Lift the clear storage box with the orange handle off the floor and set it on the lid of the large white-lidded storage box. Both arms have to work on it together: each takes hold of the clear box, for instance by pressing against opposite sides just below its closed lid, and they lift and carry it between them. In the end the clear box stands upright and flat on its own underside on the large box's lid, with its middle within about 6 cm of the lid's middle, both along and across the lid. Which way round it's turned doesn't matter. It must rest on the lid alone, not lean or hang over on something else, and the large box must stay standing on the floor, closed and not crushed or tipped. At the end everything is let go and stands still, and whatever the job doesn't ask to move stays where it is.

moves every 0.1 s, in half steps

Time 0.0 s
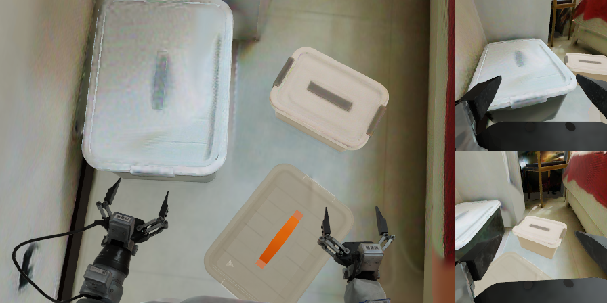C576 R561768286498527596600502501102e563715129 L457769298528527592596500471101e417714146

R499508490498498498460 L512508499493498495460
R498514482496494496460 L522514498487496489460
R499526468489490493460e558462496 L536518498482494480460e472512519
R498532462487488489460e566454495 L546522499475494476460e467520526
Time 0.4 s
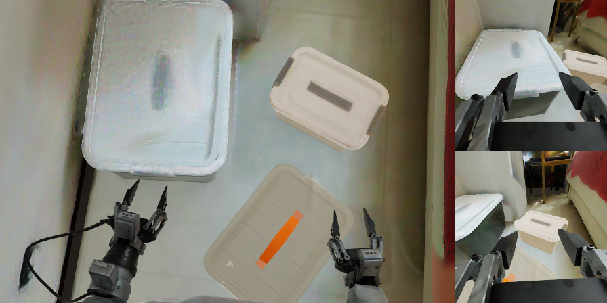C576 R561772282494532595600499506054e569710128 L462774297527535589596487476054e416716148

R496534460487486489460 L554526496473496475460
R498532460489488491460 L550518501475494474460
R498534462489486491468 L544522499475494474467e498536522
R498536462487486491482 L544520501475494474481e489538527
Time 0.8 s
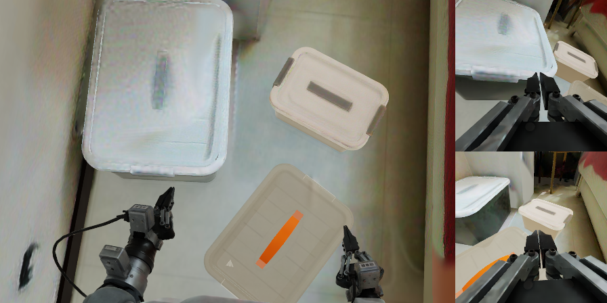C576 R559778274487540591598494516001e576703127 L471781296531548582592465485002e416723152

R500534464487488489500 L544524499475494476500
R498534464487488489500 L542522502475494476500
R498532466487486489500 L538524500475494474500e505542528
R499532468487486491500 L536524502475492476500e492540535
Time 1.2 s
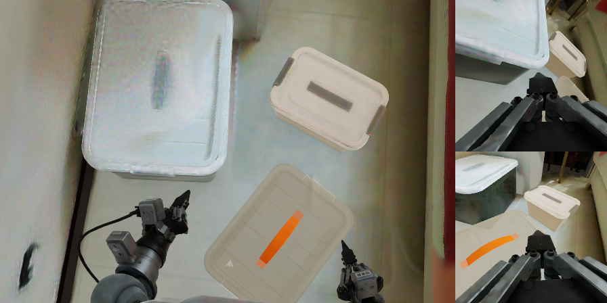C576 R559785267482549585596489526000e581698128 L479786295537557574584446499000e418731156

R499532468489488491500 L536530498474494479500
R499534468489488489500 L536526500473494477500
R499534470487488489500 L528528501473492477500e505538532
R499532472487486491500 L526528503475492476500e488536539
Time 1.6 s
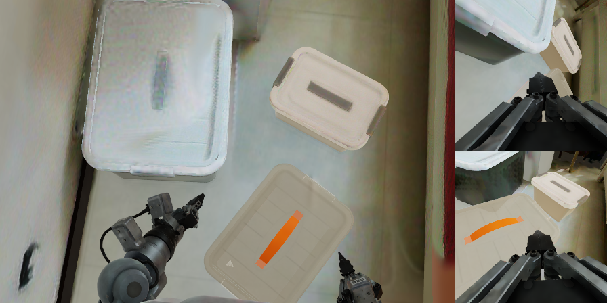C576 R558792261479557579592485536000e585695129 L487792294545563563573433515000e421739162

R499530474487486491500 L526530499475494476500
R501532476487488489500 L526530499473494477500
R498530478489488491500 L520532502474494479500e498532538
R496528478489486491500 L519528504474494479500e475528545
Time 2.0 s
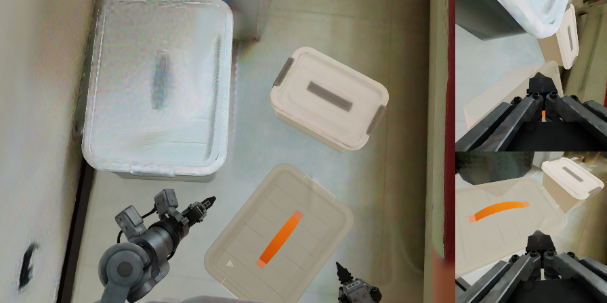C576 R558798256476566571587482546000e590694130 L493798293554566552559426532000e422745168

R499518486493492495500 L508522501485496490500
R499514490494494497500 L506516503489496489500
R499518488491492495500 L512518499482496484500e465508532
R497516490493492495500 L508520503483496488500e448508542
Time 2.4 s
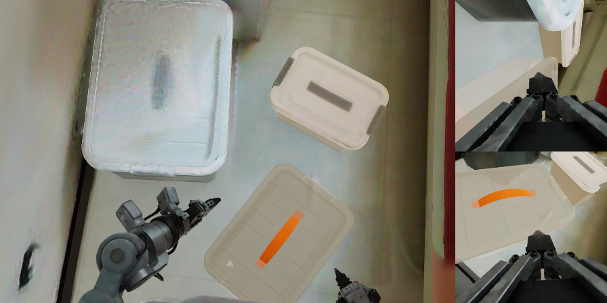C576 R558802253475571566584482551000e593694132 L496801293559566546550425543000e418748173

R498508496498494496500 L504516502491498495500
R498508496498496496500 L506512499493498495500
R499512494496494496500 L508512499489498491500e461498528
R497512494496494496500 L506514501487496489500e453498535
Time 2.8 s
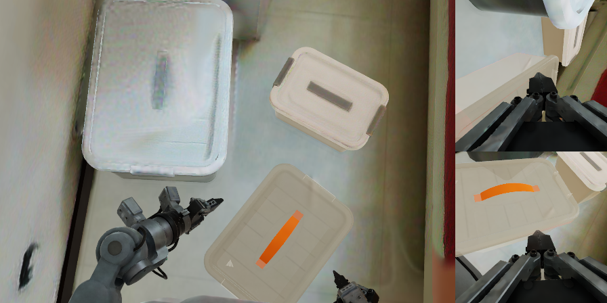C576 R558804252474573563581481555000e595695133 L497803293563565543544425550000e413748178

R499514494496494496500 L504516500489498491500
R497512494496496496500 L506514497491498493500
R500506498 L502508500
Le487500509
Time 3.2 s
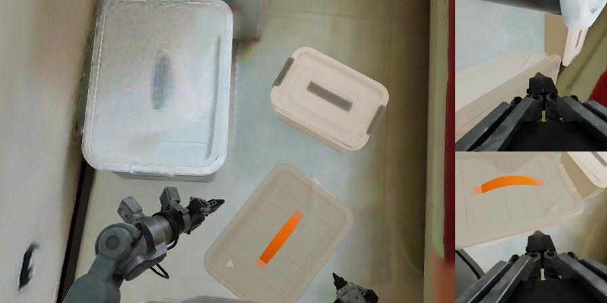C576 R558806251475575561580481557000e596695134 L498805292565565540540426554000e410748181

R498498502 Le487498509
hold
hold
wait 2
R500504498498496500500 L504506500493500495500
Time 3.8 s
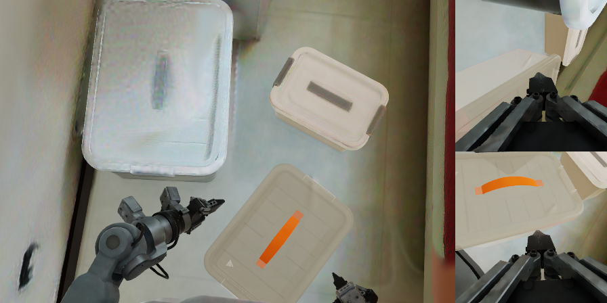C576 R558806251474575561580481557000e596695134 L498805292565565540541426554000e409748182

R500510496496494498500 L506512499489498489500
R501528490493494495500 L510530501487496489500
R500540484493494495500 L518542498487496489500e498510522
R498556480 L524558497493500495500e495510525
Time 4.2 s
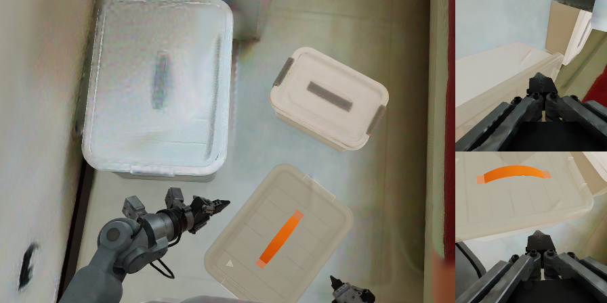C576 R557810249474578557577481561000e599698136 L501810292570562536532428561000e409750185

R500562482 L518566496
R501550486 L515552494
R492538499 L517538488
R485532510 L519530486e497502506
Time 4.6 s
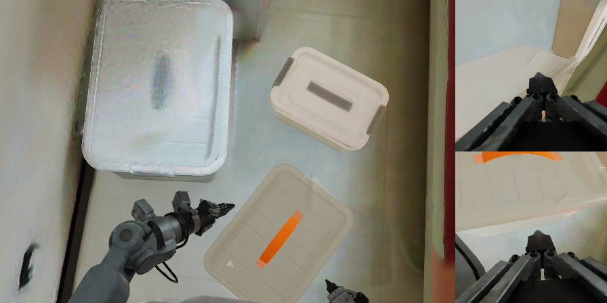C576 R556820248473578556576481562000e598704137 L505821291570562536533428561000e411752187

R483528512 L518528482e493500507
R487524509 L512524485
R494514503 L507514491
R494506505 L507504493
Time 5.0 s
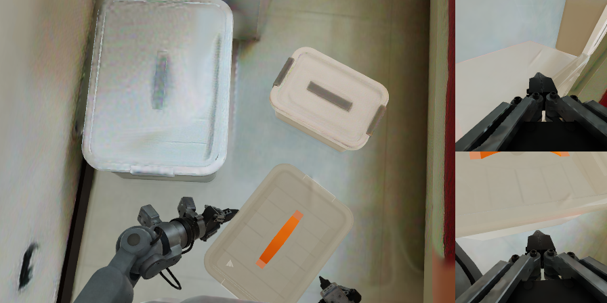C576 R553824249473578556576481562000e597709139 L507824289570562535533428561000e410752187

R491502507 L511500491
R489500509 L515498488
R487500511 L515496486
R487500511 L517496486
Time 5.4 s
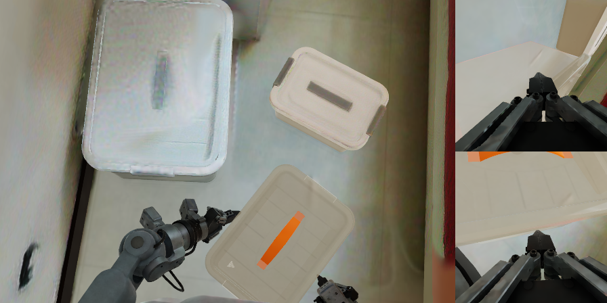C576 R552825250474579556576481562000e596711139 L508825288569563536533428561000e411752187

R485496512 L518496484
R485494510 L518496484e498498500
R487492507 L518496482
R487492507 L518496482498504496500
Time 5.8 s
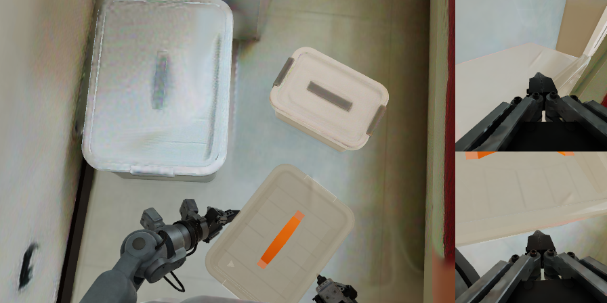C576 R552825251475579555576481562000e596712139 L508825288568563537533428561000e411752187

R487492507 L518496482498504496500
R487492507 L518496482498504496500
R485490508 L518496482498504496500
R485490508 L518496482498504496500
R487490507 L518496482
R485490510 L518496482
R483490510 L520496480
R485480514503498506500 L522484484
R488468515503498506500 L525474485
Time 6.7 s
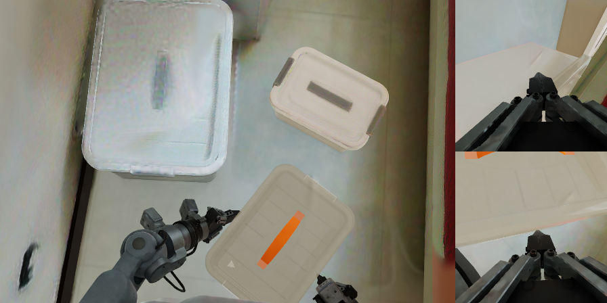C576 R552825251475580555576481562000e596713139 L508825288568564537533429562000e411752187

R493444525504498504500 L531450491
R493428529504496504500 L534434498500500496500
R498410540507494505500 L537414508
R501400548507492505500 L539402510499498494500
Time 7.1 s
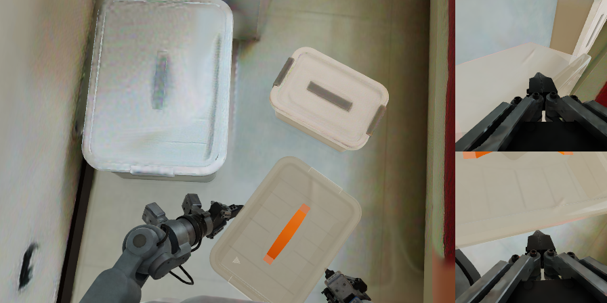C576 R555816254475580554576482563000e599708140 L510816290566565538533430563000e412753187

R494428537507494505500 L533430505501500494500
R484462522507496505500 L527466493501504492500
R477480507503498506500 L520492482497506494500
R477480509505498506500 L520492482498506496500
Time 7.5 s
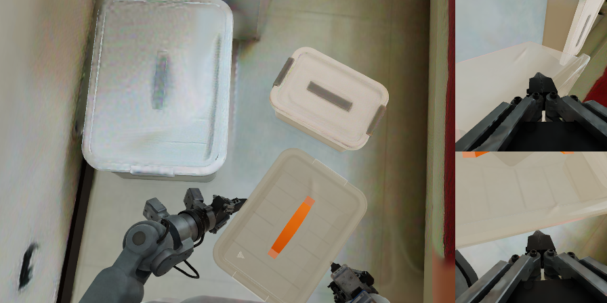C576 R557809257474580554575481564000e602705140 L512808293566564540531429563000e413753187

R477482509505496506500 L520492482498504496500
R477482510505496506500 L520490484500504496500
R479482510505498506500 L520490484500504496500
R479482510505498506500 L520490482499504494500
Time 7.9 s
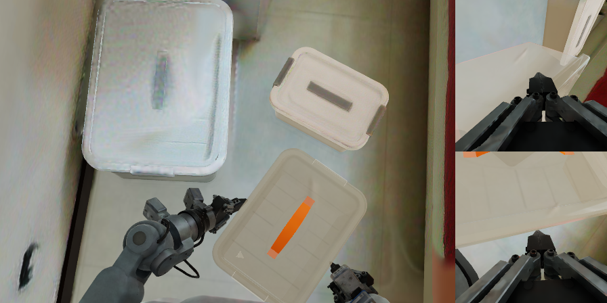C576 R557809257474580554575481564000e602705140 L512808293566564540531429563000e413753187

R479482510505498506500 L520490482497504494500
R479482510505498506500 L520492482498506496500
R479482510505498506500 L520492482498506496500
R479482510505498506500 L520492484500506496500
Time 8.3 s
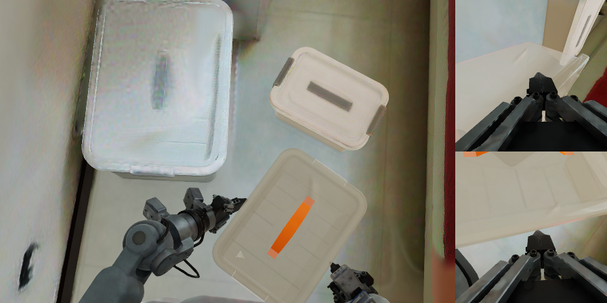C576 R557809257474580554575481564000e602705140 L512808293566564540531429563000e413754187

R479482510505498506500 L520492482500504496500
R479482510505498506500 L520492482500504496500
R486460522505496506500 L525470489497502494500
R491438533505494506500 L530446499
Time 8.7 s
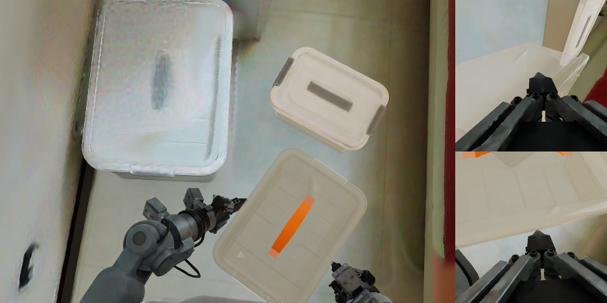C576 R558807258474580554574482564000e603705141 L512806293566564540531429564000e414754188

R500408552507490505500 L534414515499498494500
R503390562507486505500 L535396522501494494500
R506384572506484503500 L537386528501492494500
R504388574506484503500 L535388528501492494500e518526554
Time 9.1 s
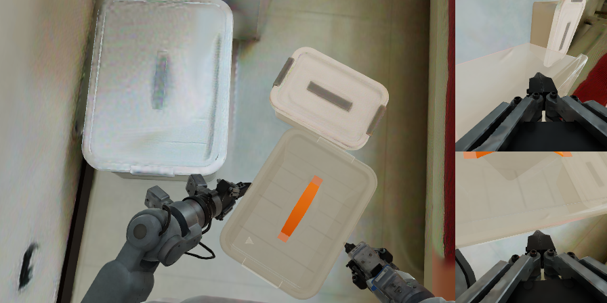C576 R562789269469580551570483569000e610703147 L514789301562565545525430567000e420759193

R502388580508484503500 L531388531501492492500e511524565
R498390579508482503500 L527394529501492492500
R495392583508482501500 L521396532501490492500
R493398583506480503500e577482602 L519398530501488492500e517520581
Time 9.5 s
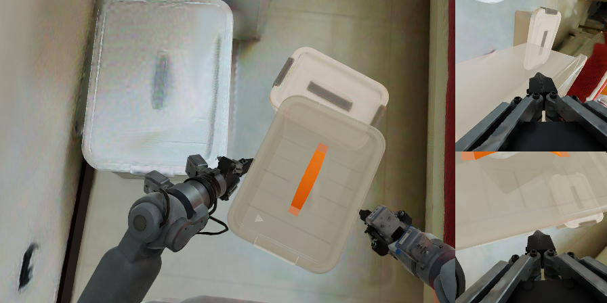C576 R565770284464579549564482575000e622704162 L514771310557564552515430570000e425763206

R483404584506478503500e581458616 L507402531501486490500e499512587
R479412583504478504500 L501408530501486492500
R467420584502476504500 L485418530499484492500
R457430585502474504500 L475422533501482490500e489496568
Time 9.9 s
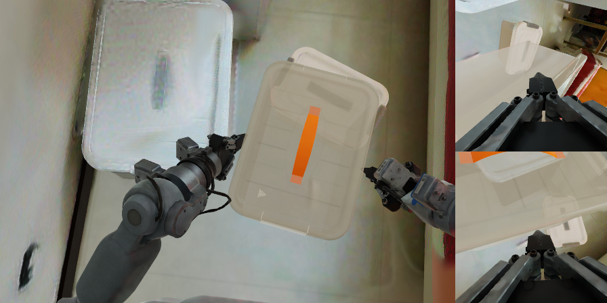C576 R563755302457578545554481582000e636692187 L508756320550562560501430571000e426765221

R451448570502476504500 L471442525501482490500e471490551
R454464555500482504500 L472458517501486494500
R453472549500482504500 L471468513499488494500
R465480528500486502500 L485476506499494494500
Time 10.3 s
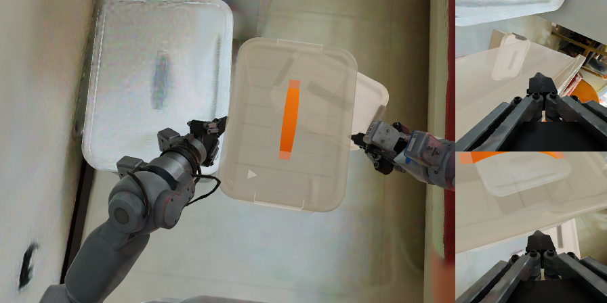C576 R556748315452578541544481588000e639670209 L500749326544560566490430571000e422764227

R461484528500488502500 L482480504499494494500
R448482542500486504500 L471482509499488494500
R439478553502484504500 L463480514501486494500
R457484531500490504500 L482488504500494496500
